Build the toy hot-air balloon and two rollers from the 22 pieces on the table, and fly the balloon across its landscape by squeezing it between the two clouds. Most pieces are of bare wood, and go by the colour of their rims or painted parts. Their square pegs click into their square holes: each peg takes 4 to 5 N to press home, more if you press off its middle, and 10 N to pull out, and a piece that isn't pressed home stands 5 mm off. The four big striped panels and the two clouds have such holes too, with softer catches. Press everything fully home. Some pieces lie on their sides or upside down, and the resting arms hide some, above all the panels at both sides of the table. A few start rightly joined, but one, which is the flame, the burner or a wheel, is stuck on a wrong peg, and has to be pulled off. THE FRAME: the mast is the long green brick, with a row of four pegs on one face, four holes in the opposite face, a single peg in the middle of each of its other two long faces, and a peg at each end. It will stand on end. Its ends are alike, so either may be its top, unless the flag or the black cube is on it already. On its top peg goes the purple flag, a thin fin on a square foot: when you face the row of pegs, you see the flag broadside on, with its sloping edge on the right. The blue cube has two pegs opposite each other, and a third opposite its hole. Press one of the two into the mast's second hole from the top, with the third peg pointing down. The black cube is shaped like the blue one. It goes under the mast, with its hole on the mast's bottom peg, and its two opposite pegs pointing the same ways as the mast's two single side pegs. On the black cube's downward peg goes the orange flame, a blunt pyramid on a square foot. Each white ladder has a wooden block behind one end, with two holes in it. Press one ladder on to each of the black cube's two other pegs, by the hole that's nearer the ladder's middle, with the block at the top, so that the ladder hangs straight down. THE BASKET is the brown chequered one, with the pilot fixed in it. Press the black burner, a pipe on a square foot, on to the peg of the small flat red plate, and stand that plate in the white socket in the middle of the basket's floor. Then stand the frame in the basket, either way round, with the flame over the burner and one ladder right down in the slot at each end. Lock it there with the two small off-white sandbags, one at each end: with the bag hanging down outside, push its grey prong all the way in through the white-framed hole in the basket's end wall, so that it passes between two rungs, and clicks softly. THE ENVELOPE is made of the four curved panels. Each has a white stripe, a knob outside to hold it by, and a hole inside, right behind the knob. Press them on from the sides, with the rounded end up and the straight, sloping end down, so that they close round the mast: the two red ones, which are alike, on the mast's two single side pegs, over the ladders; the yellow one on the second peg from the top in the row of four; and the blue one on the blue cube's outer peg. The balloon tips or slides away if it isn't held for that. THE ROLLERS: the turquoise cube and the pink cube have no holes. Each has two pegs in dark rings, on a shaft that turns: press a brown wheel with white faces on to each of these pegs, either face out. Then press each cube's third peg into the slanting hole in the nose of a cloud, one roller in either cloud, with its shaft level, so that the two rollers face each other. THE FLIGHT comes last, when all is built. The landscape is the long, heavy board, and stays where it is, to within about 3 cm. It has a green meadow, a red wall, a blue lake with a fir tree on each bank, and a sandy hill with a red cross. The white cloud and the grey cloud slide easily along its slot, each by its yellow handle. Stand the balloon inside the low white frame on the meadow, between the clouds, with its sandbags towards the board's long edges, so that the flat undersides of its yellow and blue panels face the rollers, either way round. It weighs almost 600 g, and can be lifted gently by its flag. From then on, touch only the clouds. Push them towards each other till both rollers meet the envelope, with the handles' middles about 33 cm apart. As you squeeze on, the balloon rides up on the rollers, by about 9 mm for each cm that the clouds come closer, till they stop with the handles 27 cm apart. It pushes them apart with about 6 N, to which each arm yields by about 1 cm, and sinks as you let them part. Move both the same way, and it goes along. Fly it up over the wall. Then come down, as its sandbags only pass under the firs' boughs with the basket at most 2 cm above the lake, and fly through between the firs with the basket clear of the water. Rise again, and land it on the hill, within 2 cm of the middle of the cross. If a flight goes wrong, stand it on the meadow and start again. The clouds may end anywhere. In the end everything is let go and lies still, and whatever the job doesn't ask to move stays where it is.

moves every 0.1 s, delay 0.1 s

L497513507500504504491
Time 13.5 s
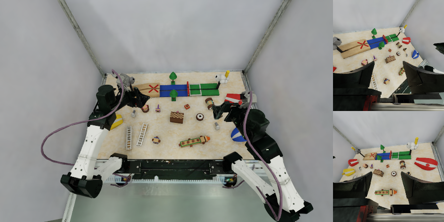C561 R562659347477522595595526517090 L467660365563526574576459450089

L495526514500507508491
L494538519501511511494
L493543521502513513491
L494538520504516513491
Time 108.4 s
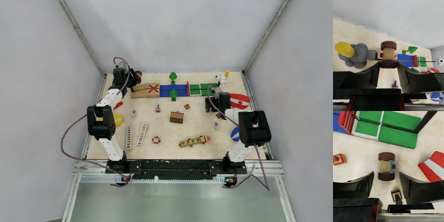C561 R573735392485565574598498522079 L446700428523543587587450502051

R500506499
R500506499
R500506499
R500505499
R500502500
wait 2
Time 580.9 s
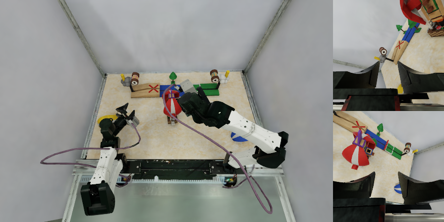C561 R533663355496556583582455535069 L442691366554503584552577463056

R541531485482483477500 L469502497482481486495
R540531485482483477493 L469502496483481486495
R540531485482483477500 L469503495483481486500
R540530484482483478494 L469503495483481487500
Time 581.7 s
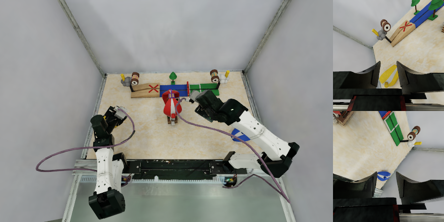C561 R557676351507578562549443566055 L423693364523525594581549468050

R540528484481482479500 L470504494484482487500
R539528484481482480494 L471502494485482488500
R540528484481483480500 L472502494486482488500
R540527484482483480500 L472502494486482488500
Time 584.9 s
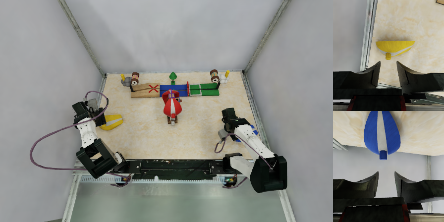C561 R610715339562576522466500594049 L390717356486582556597499526050

R503508492496499499500 L500501502
R503508491496500499500
R503508491496500499500
R503508491496500499500
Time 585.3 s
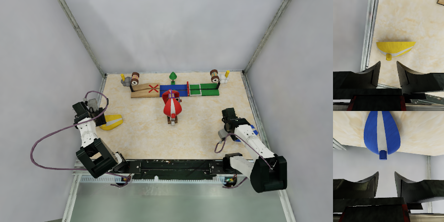C561 R610715339562576522466500594049 L390717357485581556596499527050

R503508491496500499500
R503508491496500499500
R503508491496500499500
R503508491496500499500
R502507492496499499500
R502504495497499499500
R501501498
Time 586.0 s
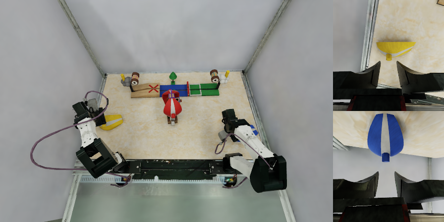C561 R610717337562576520466504594049 L390717357485581556596499527050

hold
hold
hold
R500509499 L500509500
R500516499 L500516501
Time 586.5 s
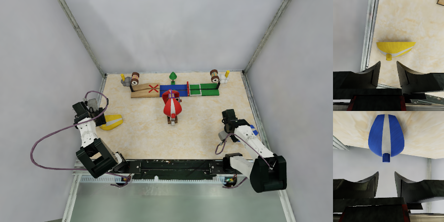C561 R611718337562576520466504594049 L390717357485581557596499527050

R500521499 L500521501
R500515501 L499515502
R500511504 L498510504
R500509505503500500500 L498507505
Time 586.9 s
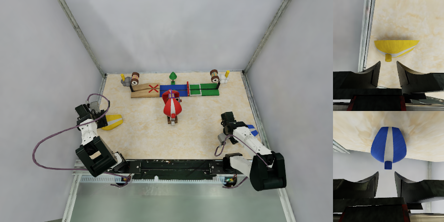C561 R611723336562576519466505594049 L390723356486582555596499527050

R500511503 L499509504
R500512501 L500510503
R500508502 L500507502
R500507503 L499506503
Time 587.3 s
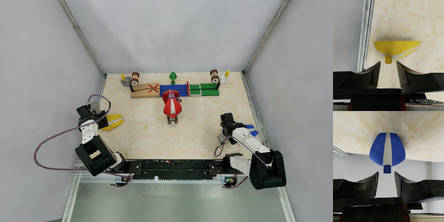C561 R611726336562576520466504594049 L390726356485582556596499527050

R500508502 L499507503
R500509501 L499508502
R500507500 L500506501
R500503501 L500502502
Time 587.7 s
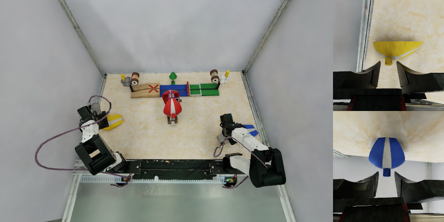C561 R611728337562576520466504594049 L390729357485582556596499527050

L500500502
hold
hold
hold
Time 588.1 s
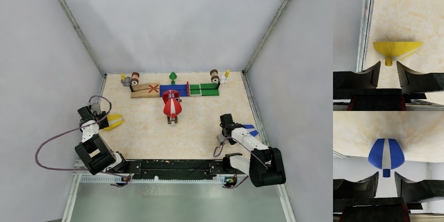C561 R611728337562576520466503594049 L390728357485581556596499527050

R500501500500501500460 L501500501500500500460
R500501500500501500460 L500500500500500500460
R500500500500501500464 L500500500500500500462
R500500500500500500480 L500500500500500500480
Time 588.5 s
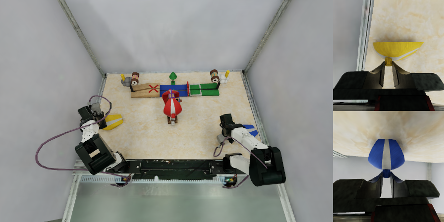C561 R611729337563575520466504594022 L390728357485581557596499527022

R500500500500500500479 L500501500500500500479
R500500500500500500480 L500500500500500500479
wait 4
R496489501 L504489499
R492477501 L508477499
R488465501 L512465499
R486455503502501501490 L513455500502501501490
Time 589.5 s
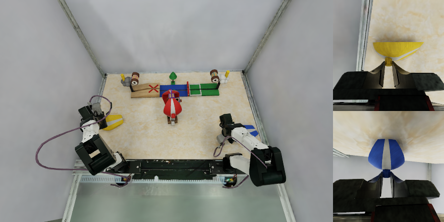C561 R609726337562576519465506593022 L392727356486582555597499526022

R483454504501503509490 L510452502508506505490
R480458502497505516490 L509457501512510508490
R471468505494505522490 L512464500514515509490
R462479508492504527490 L517469503515520510490
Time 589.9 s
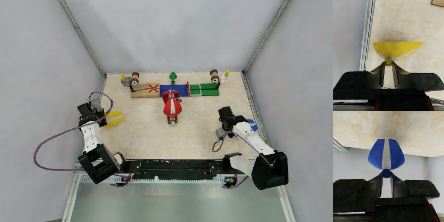C561 R604711342556580522467498594022 L394714357483575564598503521022

R456490509489504529490 L521476503515522510490
R452493510489504531490 L523477506516523511490
R450491512491504532490 L522475509518523512490
R449490513492504532490 L523473512519524513490
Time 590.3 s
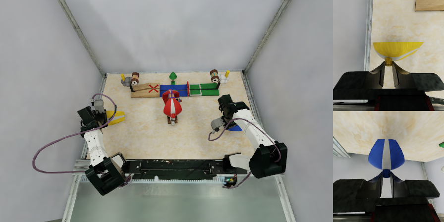C561 R594707348536592514470497595022 L400709356490565575599510505022

R448490513492504532490 L524473512520524513490
R448489513491504533490 L525474512520524513490
R447488513491504533490 L526475512520524513490
R447486513492504533490 L527475513521524513490
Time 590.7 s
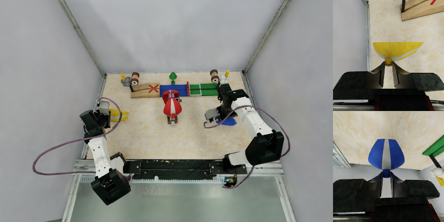C561 R582704356512599508473495596022 L407704358499552586597520489022

R446485512492505533490 L527476513521524513490
R447484512491505534490 L528476512521524514490
R446483513491505534490 L528475511521524514490
R445482513491505534490 L529475511522524514490
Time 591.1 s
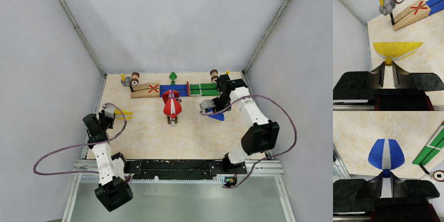C561 R570701363487599503477494597022 L414701360512538592591532475022

R444480513491505535490 L530475510522524514490
R443478513491504535490 L530476510522524514490
R444477513491505536490 L531475509522523515490
R444476514491505536490 L530475509523523515490
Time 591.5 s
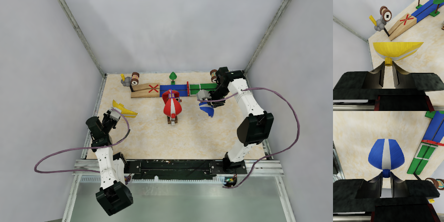C561 R558698371462593499482494598022 L422698362527525593582545464022

R442475512491504536490 L531476508523523515490
R439473511491504536490 L530476507523523514490
R451475505493503529490 L522478505519517512490
R450476500494502527490 L522479504519517511490
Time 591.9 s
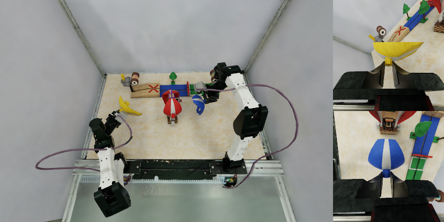C561 R547696376441581495488497599022 L430695364543512589569559459022

R448477498496502525490 L523481504519517512490
R441478497497501521490 L528483504520520513490
R439481495497500517490 L530483504521521514490
R453484493497500514490 L530482504522521514490
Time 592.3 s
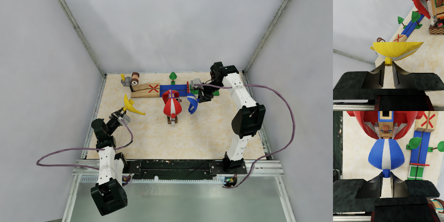C561 R536694376433574495489497599022 L436693365556505583557570457022

R468485494497501512490 L530481503524521514490
R482486495497501511490 L530481503524521514490
R487485496498501510490 L529481502525521514490
R487484495498500510490 L529481501525521514490
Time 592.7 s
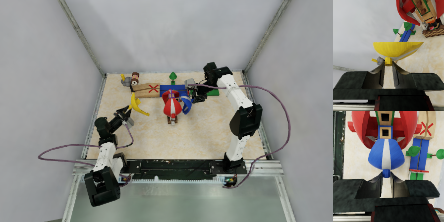C561 R531694376431573495490497599022 L445692367571499571542581459022

R487484494498500510490 L529482500526521514490
R487485494498499510490 L530484499527521514490
R488485494498499510490 L529486500527521514490
R488485493498499510490 L528487501527520514490
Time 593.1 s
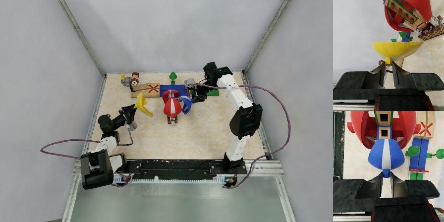C561 R531694376431573495490498599022 L453693368584496555527590465022

R487485493498499510490 L527486502528520514490
R487485493498499510490 L527483503529520514490
R488485493498499510490 L526485503528520513490
R488485493498499510490 L527487502524518511490
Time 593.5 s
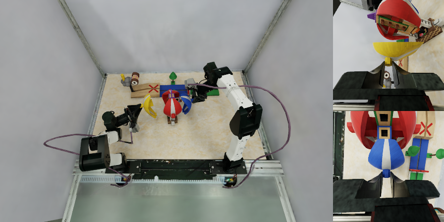C561 R531694376431573495490497599022 L461693368593496537512597480022

R488485493498499510490 L526490502520514509490
R488485493498499510490 L522493502514510507490
R488485493498499510490 L517496503508506504490
R489485494498499509490 L513497505504503503490
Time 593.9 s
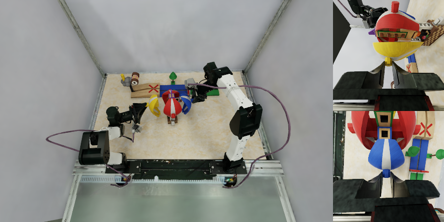C561 R530693376430571494490498599022 L469691367597498524503600495022

R490487495499499508490 L512497506502501501490
R493489496500499506490 L510497507
R494490496500499505490 L508496508
R495490497500499504490 L507495509
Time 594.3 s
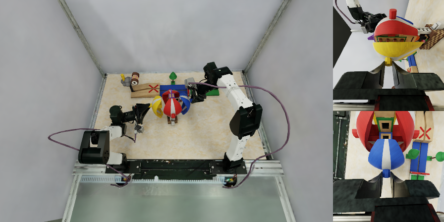C561 R529692376428569493490499599022 L473692366598499521502600495022

R495491497500500504490 L508493509503498501490
R496491497500500504490 L506493509503498501490
R496491497500500504490 L503493509503498501490
R496491497501499504490 L499494509
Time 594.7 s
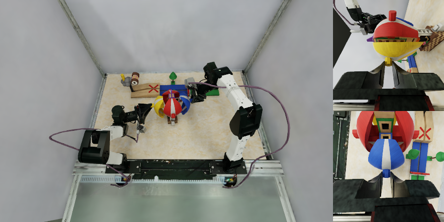C561 R529692376428569493490499600022 L475692367598499521502600496022

R496491497501499504490 L499494508
R496491497501499504490 L499494507
R496491497501499504490 L499494507
R496491497501499504490 L499494507
R496491497501499503490 L499494507
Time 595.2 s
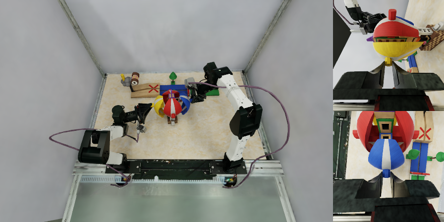C561 R528692375427568493490500600022 L475692367598499522502600496022

R497492498501499503490 L499494507
R498493498 L499494506
R498494499 L500497504
R499494499
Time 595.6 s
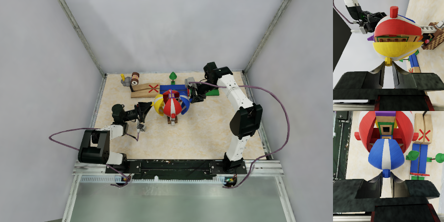C561 R528692375426567493490499599022 L475691368597499522502600498022

R499495499
R499495499
R499495499
R499495499
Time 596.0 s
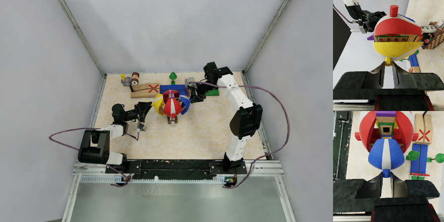C561 R528691375426567493490499599022 L475691369597499523502600497022

R499495499
R499495499
R499495499
R499495499
R499495499
R499496499
R500498500
hold
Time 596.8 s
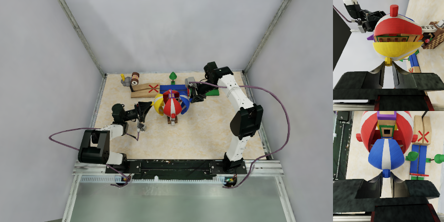C561 R528690375425566493490499599022 L475691369597499523502600497022

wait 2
R498499500 L502500500500501500490
R496498501 L504499500500502501490
R495498501 L505500500
R495498501 L506501500
R495498502 L505502499
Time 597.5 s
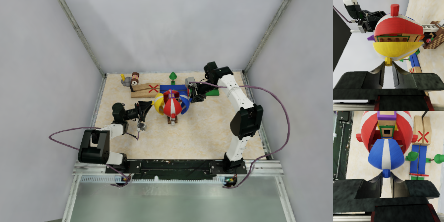C561 R528690375425566493490499599022 L476690369598500522501600498022

R494498502 L505502499
R493498502 L504501500
R492498502 L504501500
R491498502 L504501501
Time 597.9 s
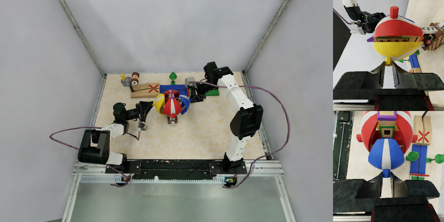C561 R527690374425566493490500599022 L477690369598500521501600498022

R491498503 L504501501
R492498503 L505501501
R492498504 L504502501
R492498504 L504502501
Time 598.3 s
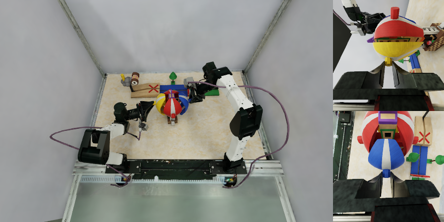C561 R526690374425566492490500599022 L478690369598500521501600498022

R492498504 L504502501
R493498504 L503502501
R495499504 L502503501
R496499505 L501503501
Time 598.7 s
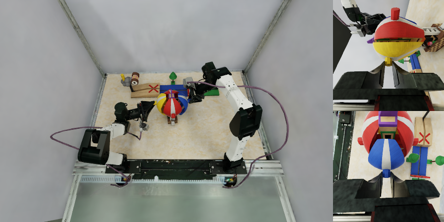C561 R525690374425566492490500599022 L479690369598500521501600498022

R496499504 L501503501
R496499504 L501503501
R496499504 L501503500
R496499504 L501503500
R496499504 L501503500
R496499504 L501503500
R496499504 L501503500
R496499504 L501503500
R496499504 L501502500
R498499504 L501502500
R500500503
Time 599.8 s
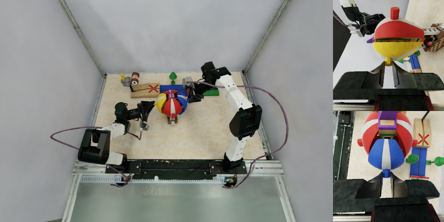C561 R524689374425565493489499599022 L479690369598500521501600498022

R501502503
R501502502
R501502502
R501502502
R501502502
R501502502
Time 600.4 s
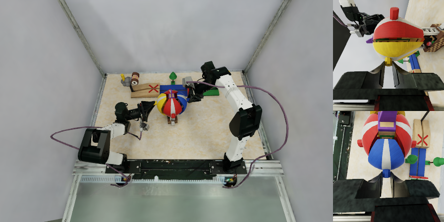C561 R524689375425565493490498599022 L479691369598500521501600497022

R501502502
R501502502
R501502502
R501503502
R501503501
R501504501 L501500500
R501504501
R501504501
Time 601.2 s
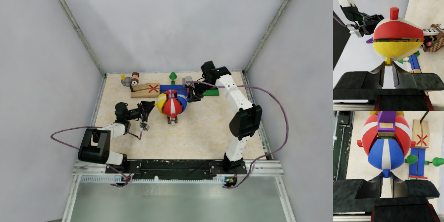C561 R524689375425565494490498599022 L480691369598500521500600497022

R501504501
R501504500
R501503500
R501503500
R501503500
R501503500
R501503500
R501503500
R501503500
R500503500
R500503500
R500503500
R500503500
R500503500 L501500500
R500503500
R500502500 L502500500
R500502500
